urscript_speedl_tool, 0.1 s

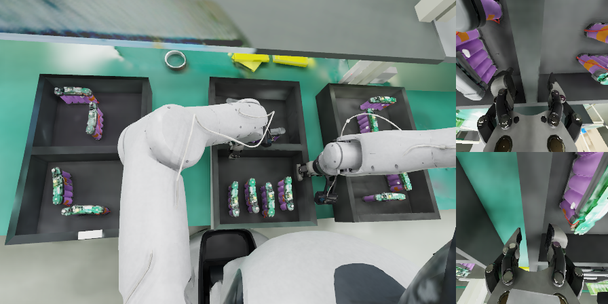R 414 834 181, 0 100 -1, -100 -1 -5, 49. L 140 834 265, -1 100 -1, 4 0 -100, 64. Camera 927, 14 95 29, 99 -15 0

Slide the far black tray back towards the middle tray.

speedl(in_tool([-0.015, -0.035, -0.153, 0.00, -0.04, 0.19]), a=5) # right
rq_move(148) # right
speedl(in_tool([-0.047, 0.001, -0.149, 0.03, 0.03, 0.01]), a=5) # left
rq_move(121) # left
